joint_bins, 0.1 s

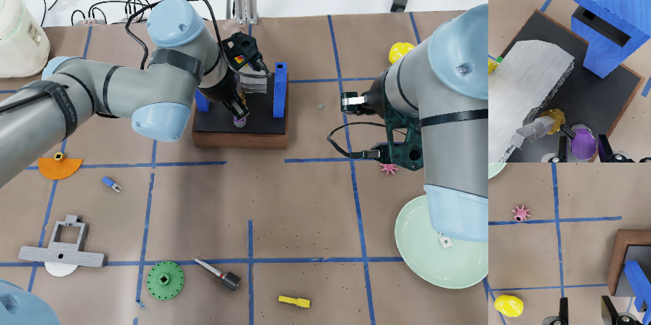R joints 94 -99 115 -132 -91 -177, 508 -214 290, 42 0 -91, -1 100 0, 33. L joints -105 -118 -92 -48 79 42, 622 18 131, 15 -23 -96, -84 -54 0, 32. Camera 177 -28 802, 42 4 -91, -1 -100 -5

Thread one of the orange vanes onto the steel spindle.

128 128 128 128 128 128 97 129 131 128 125 128 129 110
